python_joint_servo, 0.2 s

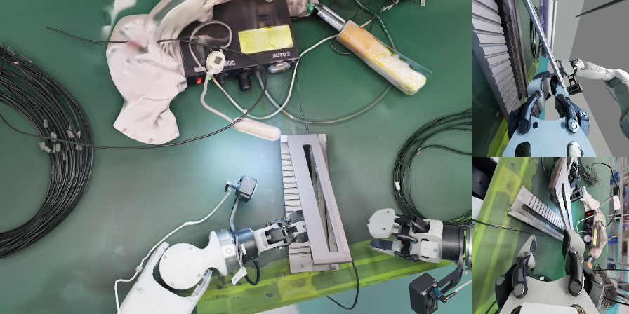R joints 81 -21 -151 -104 -89 30 -47, 175 -366 116, 32 76 -56, 75 16 65, 50. L joints 77 -100 -44 -58 0 -21 -42, 224 -265 88, 4 -100 0, 9 0 100, 0. Camera 289 -50 853, 12 -15 -98, -27 -96 11
right.servo_j([1.416, -0.368, -2.640, -1.816, -1.548, 0.523, -0.827])
right.gripper.move(0.050)
left.servo_j([1.351, -1.754, -0.768, -1.006, 0.001, -0.372, -0.728])
left.gripper.move(0.000)

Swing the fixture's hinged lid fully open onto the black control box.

right.servo_j([1.412, -0.329, -2.608, -1.826, -1.593, 0.523, -0.789])
